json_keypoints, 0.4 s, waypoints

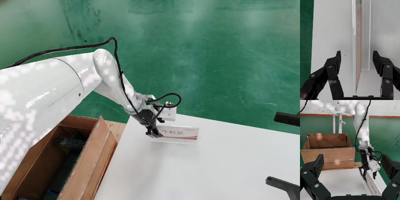R 370 -45 465, 17 98 -14, 98 -16 8, 97. L 574 196 81, 24 -24 -94, -97 -15 -21, 57. Camera 215 58 724, 59 27 -76, 29 -95 -11
{"right": {"points": [349.7, -162.3, 481.9, 312.4, -35.9, 460.4, 427.7, -54.6, 469.3]}, "left": {"points": [545.2, 225.0, 194.2, 537.1, 190.6, 73.3, 611.4, 201.7, 89.6]}}

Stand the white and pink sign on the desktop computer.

{"left": {"points": [545.3, 224.0, 192.8, 539.5, 189.3, 72.6, 609.0, 200.2, 87.6]}}
